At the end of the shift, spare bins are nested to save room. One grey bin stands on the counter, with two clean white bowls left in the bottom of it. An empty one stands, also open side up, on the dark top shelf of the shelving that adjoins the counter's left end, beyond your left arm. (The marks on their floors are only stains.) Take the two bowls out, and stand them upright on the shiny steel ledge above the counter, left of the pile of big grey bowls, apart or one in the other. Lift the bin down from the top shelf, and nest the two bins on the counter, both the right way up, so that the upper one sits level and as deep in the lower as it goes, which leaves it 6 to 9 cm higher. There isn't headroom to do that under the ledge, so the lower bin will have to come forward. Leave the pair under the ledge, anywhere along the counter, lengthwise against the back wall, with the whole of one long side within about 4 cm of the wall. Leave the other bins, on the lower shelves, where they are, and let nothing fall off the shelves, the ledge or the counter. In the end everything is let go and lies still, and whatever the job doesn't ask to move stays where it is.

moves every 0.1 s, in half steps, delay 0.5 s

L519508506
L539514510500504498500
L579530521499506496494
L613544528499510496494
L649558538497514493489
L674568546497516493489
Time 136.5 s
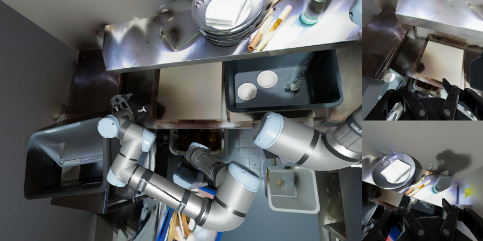C569 R558629367486587547596501527087 L383704315486588545596500529088

L692574549498516491487
L702578551498518491490
L708580553498518491488
L710582553498518491490
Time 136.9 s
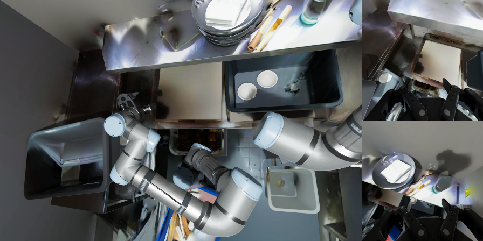C569 R558629367486587547596501527087 L391707317488588546596499527086

L710582553498518491488
L712582552498518491490
L712582552498518491488
L712584552498518491490
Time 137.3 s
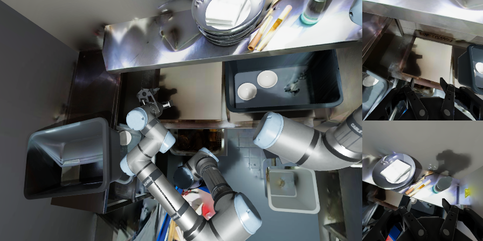C569 R558629367486587547596501527087 L416717324496589545598495519073

L712584552498518491488
L712584552498518491490
L702580549498516491489
L692576547498516491490
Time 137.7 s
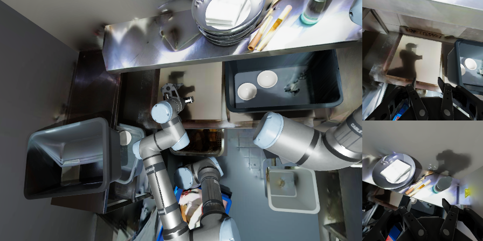C569 R558629367486587547596501527087 L441726331502590545599491512063

L660560538499512494492
L630548532499510494494
L588532521501508496500
L554520514
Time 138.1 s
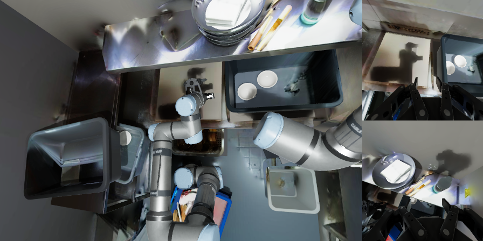C569 R558629367486587547596501527087 L463735337508590543599488505054

L529510508
L513504505
L505500503
hold
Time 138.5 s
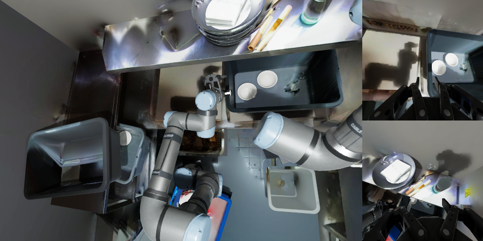C569 R558629367486587547596501527087 L485744342514590542599485500045

hold
hold
hold
hold
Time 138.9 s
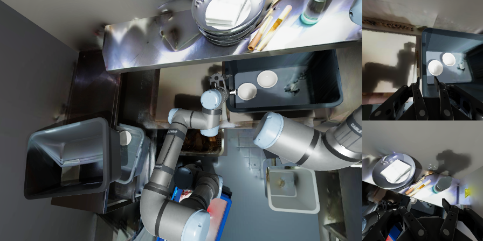C569 R558629367486587547596501527087 L488745343515590542599484498045

L505518507
L509536514
L516568530
L520598541
L521608547
L521612547
L517600543
L515588536
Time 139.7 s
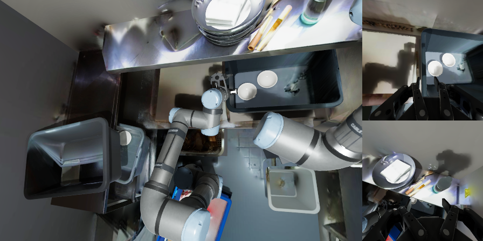C569 R558629367486587547596501527087 L489746344515589542599484498045

L509562524
L505540513
L503524507498498500460
L502514502498498500460
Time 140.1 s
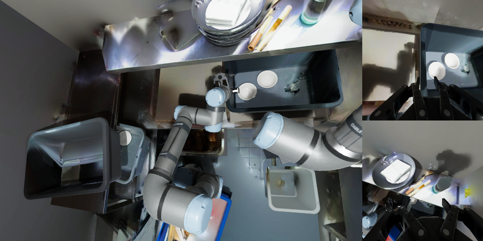C569 R558629367486587547596501527087 L492760350515589542599484498045

L500510500498500500460
L500506500
L500504500500500500465
L500502500500500500480
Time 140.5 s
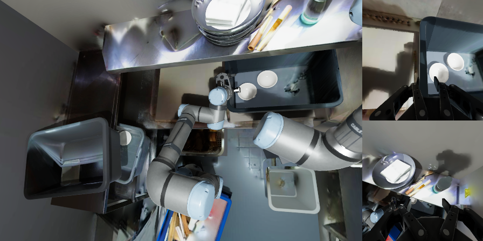C569 R558629367486587547596501527087 L493766353515589542599484498045

L500500498500500500490
L500500498500500500490
L490494500500500500490
L478488499
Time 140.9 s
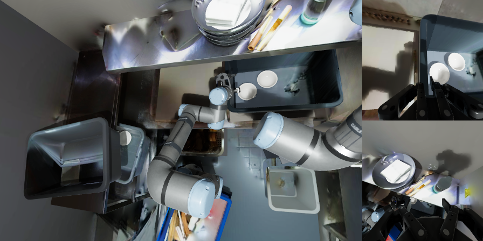C569 R558629367486587547596501527087 L493767354515590542599484498015

L451488500
L428488501
L399490503
L376490504
L360492505
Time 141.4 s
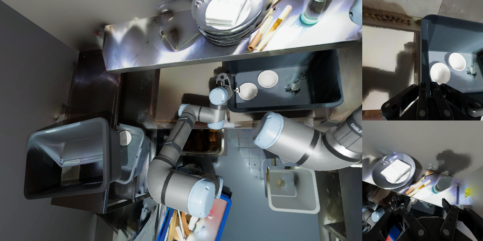C569 R558629367486587547596501527087 L493767354515590542599484498010

L350492505
L343492505
L340494504502502500490
L340494504
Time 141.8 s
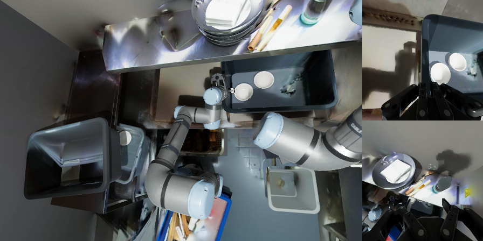C569 R558629367486587547596501527087 L485767354515590541599485498010

L338494504
L338494504
L338494504
L340494501
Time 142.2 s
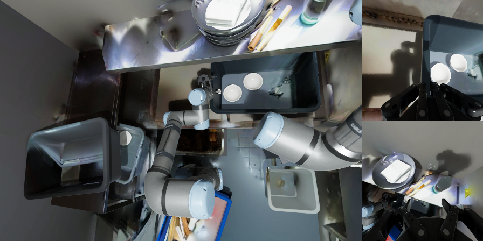C569 R558629367486587547596501527087 L467767354515590541599485498010

L344494495500502498490
L348494486
L353492479
L360492468
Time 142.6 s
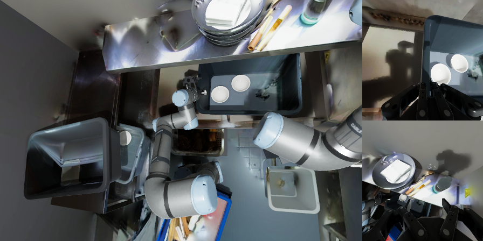C569 R558629367486587547596501527087 L447767355515590541599485498010

L364492458
L372492450
L380494441502502500490
L385494436
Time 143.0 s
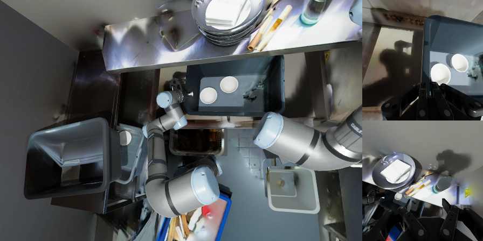C569 R558629367486587547596501527087 L428767354516590541599484497010

L390494433
L390494431
L392494430
L392494430
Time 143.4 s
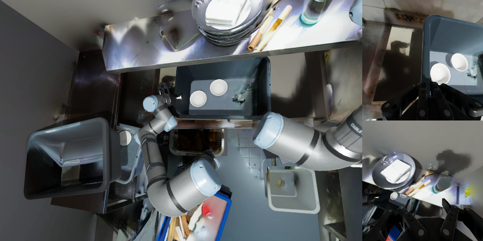C569 R558629367486587547596501527087 L412767350516590541599484497011

L393494428502502500490
L398494431
L401494436
L417498447
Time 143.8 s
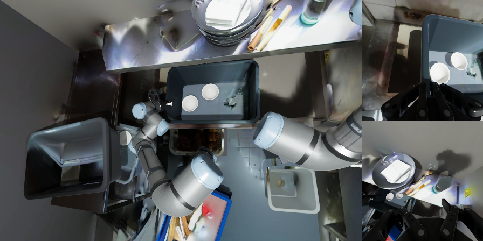C569 R558629367486587547596501527087 L396767341516590541599484496010

L433504459
L455504472
L473502484
L486502489
